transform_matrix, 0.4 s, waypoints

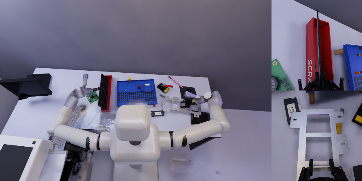R 379 -435 73, 14 63 -76, 97 -23 0, 38. L 546 309 110, 57 -43 -70, -1 -85 52, 4. Camera -182 1 1288, 51 -1 -86, -3 -100 0
right matrix: 0.173 0.974 0.145 0.379 0.743 -0.225 0.630 -0.435 0.646 -0.001 -0.763 0.073; gripper: 0.038
left matrix: 0.823 -0.007 0.568 0.546 0.291 -0.853 -0.433 0.309 0.488 0.521 -0.700 0.110; gripper: 0.004

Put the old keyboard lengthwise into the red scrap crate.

right gripper: 0.000
left matrix: 0.824 -0.007 0.567 0.546 0.304 -0.839 -0.451 0.303 0.479 0.544 -0.689 0.090; gripper: 0.000
